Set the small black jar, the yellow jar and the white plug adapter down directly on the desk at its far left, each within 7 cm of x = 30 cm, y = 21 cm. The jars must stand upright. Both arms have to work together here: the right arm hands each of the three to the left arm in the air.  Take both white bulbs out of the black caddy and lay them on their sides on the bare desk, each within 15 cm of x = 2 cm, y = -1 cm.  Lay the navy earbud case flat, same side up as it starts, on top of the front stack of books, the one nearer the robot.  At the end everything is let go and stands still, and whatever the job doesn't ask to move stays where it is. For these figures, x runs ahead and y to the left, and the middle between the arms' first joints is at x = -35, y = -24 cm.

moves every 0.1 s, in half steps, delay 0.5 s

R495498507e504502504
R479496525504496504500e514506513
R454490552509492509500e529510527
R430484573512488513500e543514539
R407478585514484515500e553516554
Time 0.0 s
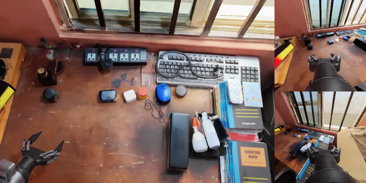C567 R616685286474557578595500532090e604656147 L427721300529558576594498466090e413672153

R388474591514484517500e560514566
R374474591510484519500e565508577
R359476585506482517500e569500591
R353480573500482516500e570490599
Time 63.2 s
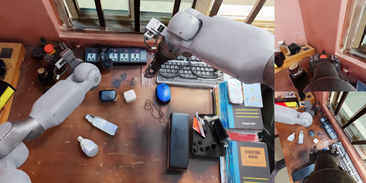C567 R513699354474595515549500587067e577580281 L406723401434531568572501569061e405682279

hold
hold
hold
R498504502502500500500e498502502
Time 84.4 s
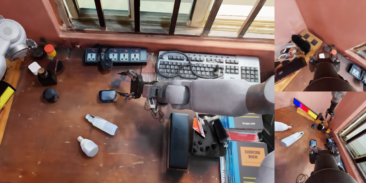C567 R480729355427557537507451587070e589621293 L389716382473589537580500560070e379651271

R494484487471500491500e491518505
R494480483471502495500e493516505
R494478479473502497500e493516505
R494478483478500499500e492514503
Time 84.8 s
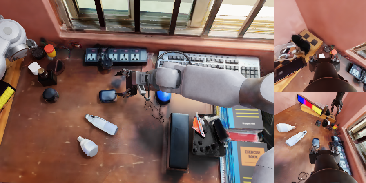C567 R479732353435573520496470595070e588625295 L389716382473589537580500560070e379651271

R492480487482500500500e492510503
R495486494490502499500e496506502
R498494498e498502500
hold
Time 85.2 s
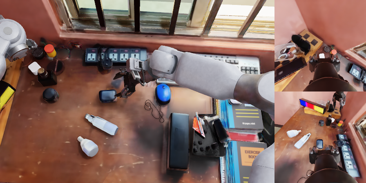C567 R479729348439579504495492600070e586629296 L389716382473589537580500560070e379651271

hold
hold
hold
R498512498
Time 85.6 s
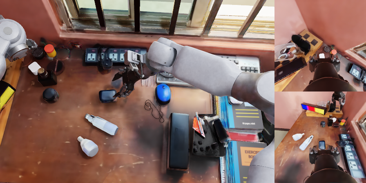C567 R478726346440580497496500600070e585630296 L389716382473589537580500560070e379651271

R498524498498498500500
R498532498
R498532500
R498530500500498500500
R498530500
R498530502
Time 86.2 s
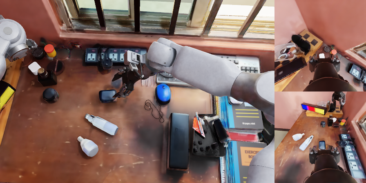C567 R477728346439580496495501600070e585631296 L389716382473589537580500560070e379651271

R492528501
R486526502
R482524500
R482524500
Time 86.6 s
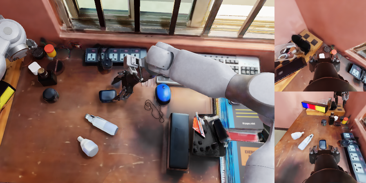C567 R477734345439579495494501600070e583635297 L389716382473589537580500560070e379651271

R484524502
R484524502
R492516503
R498506502500498500466
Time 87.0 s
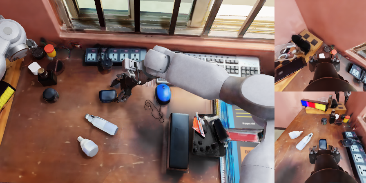C567 R474739345440579495494501600070e580638298 L389716382473589537580500560070e379651271

R500500504500498500466
R500500502502500500476
R500500500502500500487
R500500500500500500487
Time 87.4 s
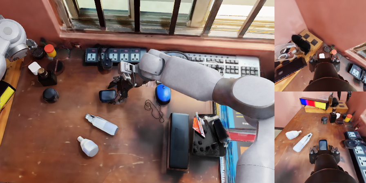C567 R471743345439579495494502600070e577641299 L389716382473589537580500560070e379651271

R500500500500500500487
R500474502
R500450500
R504420500500502500490
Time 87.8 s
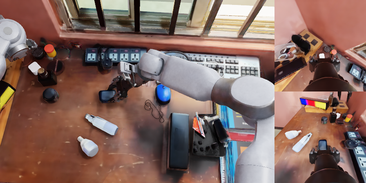C567 R471743345439579495493501600050e576641299 L389716382473589537580500560070e379651271

R509408493500504500490
R528412483500512502490
R545424471500520502490
R556434459500522502490
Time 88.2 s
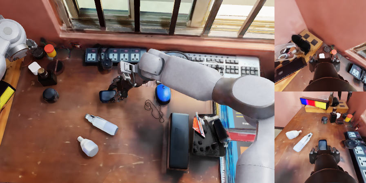C567 R472741345440580495493501600050e578639298 L389716382473589537580500560070e379651271

R553432456500520502490
R529458469500510502490e543462469
R502482486e507474491
R497500494
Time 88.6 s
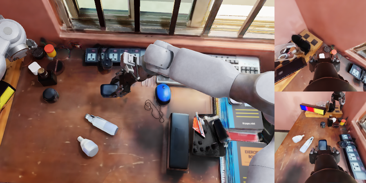C567 R479723343440580501504502600050e589629294 L389716382473589537580500560070e379651271

hold
hold
hold
hold
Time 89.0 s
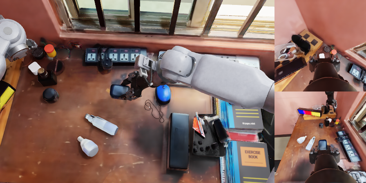C567 R485715338440580507513501599050e601623287 L389716382473589537580500560070e379651271

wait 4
R506498501e504500498
R521498504500502502490e517502488
R543494509500506504490e535506476
R568494510498508504490e552510462
R585492506499508506490e565514450
R601492504501510506490e573516435
R617492499501512506490e579518420
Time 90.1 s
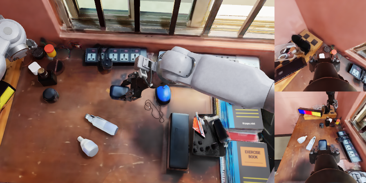C567 R486714338439579507513501599050e603623286 L389716382473589537580500560070e379651271

R628492489501512508490e582518406
R639494482501514508490e580520390
R647498469501514506490e574520377
R652498454500514504490e565518366
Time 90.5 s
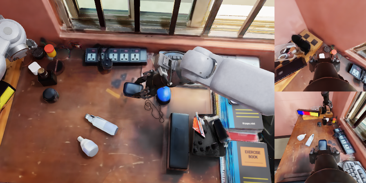C567 R504713340437577511519502598050e615625275 L389716382473589537580500560070e379651271

R652500442500516502490e556516355
R647502431502516502490e541516346
R641504415502516500490e526514342
R634506404500516498490e512510342
